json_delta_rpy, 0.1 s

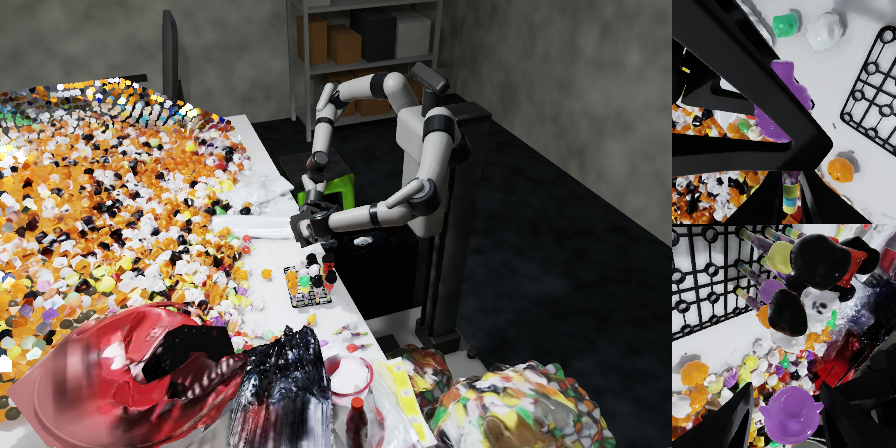R 396 17 161, 40 68 -61, -12 70 70, 42. L 431 23 165, 3 -71 -70, -12 69 -71, 10. Camera 868 1480 1242, -30 -77 -56, -93 36 0

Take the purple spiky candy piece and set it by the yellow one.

{"right": {"grip": 0.48}, "left": {"position": {"x": -0.2, "y": 1.8, "z": 1.7}, "rotation": {"roll": 0.4, "pitch": -0.4, "yaw": -0.4}, "grip": 0.00}}
